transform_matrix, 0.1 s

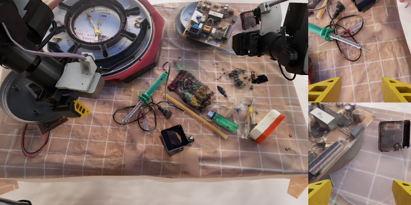R 515 -245 61, 77 22 -60, 27 -96 -1, 67. L 255 162 136, -9 -52 -85, -98 18 0, 44. Camera 54 3 556, 43 4 -90, 5 -100 -2
right matrix: 0.577 0.273 0.770 0.515 0.158 -0.962 0.223 -0.245 0.801 -0.007 -0.598 0.061; gripper: 0.067
left matrix: -0.151 -0.984 -0.094 0.255 -0.837 0.178 -0.517 0.162 0.526 0.000 -0.851 0.136; gripper: 0.044

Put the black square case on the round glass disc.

right matrix: 0.593 0.274 0.757 0.488 0.173 -0.962 0.213 -0.230 0.787 0.004 -0.617 0.076; gripper: 0.068
left matrix: -0.152 -0.984 -0.093 0.256 -0.837 0.178 -0.517 0.162 0.526 -0.001 -0.851 0.136; gripper: 0.043
